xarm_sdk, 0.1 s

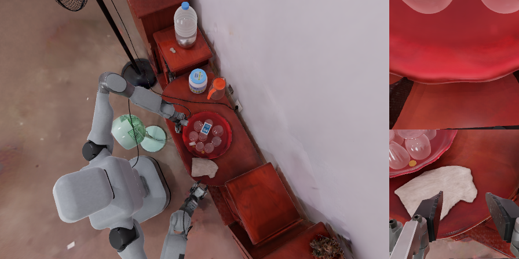R 429 -173 168, 63 32 -70, 45 -89 0, 49. L 471 250 15, 23 -23 -95, -69 -73 1, 100. Camera 397 -95 1366, 10 21 -97, 91 -41 0
right.set_servo_cartesian([428.9, -173.4, 168.2, -179.9, -45.2, 26.5])
right.set_gripper_position(416)
left.set_servo_cartesian([471.2, 250.0, 15.0, 179.4, -19.1, -43.1])
left.set_gripper_position(844)

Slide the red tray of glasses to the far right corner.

right.set_servo_cartesian([428.7, -173.5, 168.2, -179.9, -45.2, 26.5])
right.set_gripper_position(422)
left.set_servo_cartesian([500.7, 229.9, 17.0, 179.8, -19.6, -43.4])
left.set_gripper_position(848)
